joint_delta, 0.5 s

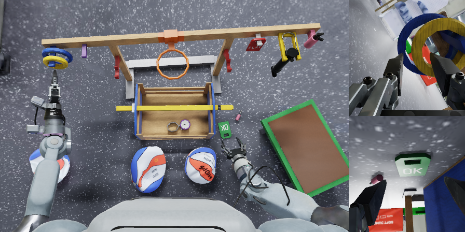R joints -64 35 -40 88 -126 -21 -29, 316 -274 49, 75 14 -64, -18 98 0, 74. L joints 81 -53 -33 -84 -101 -12 22, 539 475 344, 100 8 4, 0 -49 87, 33. Camera 155 -8 1213, 24 1 -97, 0 -100 -1

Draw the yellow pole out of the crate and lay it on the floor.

R500500500500500500500501 L578572487499553524579511
